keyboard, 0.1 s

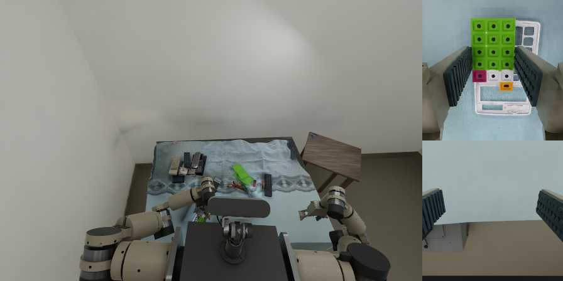R 534 1065 387, 1 100 0, 100 -1 -3, 76. L -33 1142 414, -9 98 -19, -91 0 41, 37. Camera 1183, 1 75 66, 100 -2 0

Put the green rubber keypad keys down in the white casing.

L> x4
